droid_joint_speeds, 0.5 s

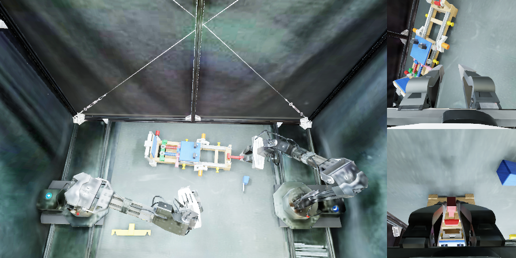R joints -60 -6 52 47 35 89, 212 -235 60, 3 49 -87, -100 9 1, 13. L joints -16 20 -10 39 81 141, 1 -14 197, 59 -19 -78, -79 -32 -52, 24. Camera -215 28 1236, 44 -2 -90, 1 -100 3

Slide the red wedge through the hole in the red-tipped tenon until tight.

[0.03, 0.02, -0.01, 0.00, -0.02, 0.02, 1.00, 0.00, 0.00, 0.00, 0.00, 0.00, 0.00, 0.59]
